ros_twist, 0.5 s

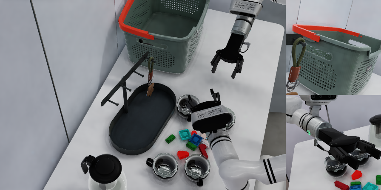R 318 -70 160, 10 92 -38, 97 -17 -15, 58. L 360 50 152, 45 -87 -22, -84 -49 22, 58. Camera 271 814 1060, 22 -60 -77, -94 -34 0

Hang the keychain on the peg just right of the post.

right_twist: {linear: {x: 0.001, y: 0.002, z: 0.000}, angular: {x: 0.00, y: 0.00, z: 0.00}}
right_gripper: {position: 0.058}
left_twist: {linear: {x: 0.100, y: -0.034, z: 0.003}, angular: {x: 0.13, y: -0.17, z: 0.61}}
left_gripper: {position: 0.052}
